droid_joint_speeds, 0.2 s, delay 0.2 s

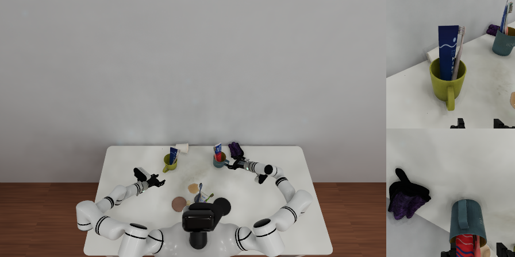R joints 32 75 -126 -64 108 35 122, 493 -230 149, 53 48 -70, -72 69 -7, 60. L joints -23 -67 148 81 22 13 -88, 406 215 117, 52 -47 -71, -66 -75 1, 49. Camera -162 41 1469, 57 -2 -82, -3 -100 1

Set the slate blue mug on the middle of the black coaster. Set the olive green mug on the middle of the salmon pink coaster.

[0.16, 0.00, -0.06, 0.15, -0.02, 0.16, 0.01, 0.01, -0.04, -0.03, 0.03, -0.03, -0.05, -0.12, -0.07, 0.21]
